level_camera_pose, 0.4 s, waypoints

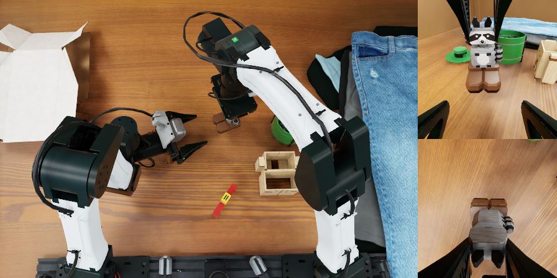R 70 750 329, 1 100 -1, 37 -1 -93, 32. L -9 799 293, 92 14 36, 37 0 -93, 69. Camera 866, 2 95 32, 100 -2 0
R517687332501600499537499407032 L498700323592514536537500407069

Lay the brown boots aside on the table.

R517685332501600501537500407026 L505697329592510538538503407070
